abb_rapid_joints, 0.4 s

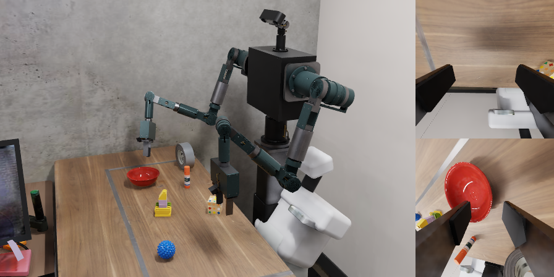R joints -68 94 106 -92 15 106 17, 550 -271 118, 18 36 -91, -40 -82 -40, 40. L joints -108 -88 103 -114 -8 133 -17, 424 419 166, -1 0 -100, 1 -100 0, 80. Camera 944 1675 914, -32 -88 -34, -94 34 0
T_ROB_R: MoveAbsJ [-68.3,93.8,105.8,-91.7,14.7,105.8,16.6], vmax, fine, tool0;
T_ROB_R: g_MoveTo 40.5;
T_ROB_L: MoveAbsJ [-108.4,-87.7,102.6,-114.5,-7.9,132.6,-17.4], vmax, fine, tool0;
T_ROB_L: g_MoveTo 80.0;

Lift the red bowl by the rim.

T_ROB_R: MoveAbsJ [-70.4,94.3,104.9,-85.9,14.4,98.5,15.4], vmax, fine, tool0;
T_ROB_L: MoveAbsJ [-108.8,-87.9,102.7,-114.1,-8.0,132.6,-17.5], vmax, fine, tool0;
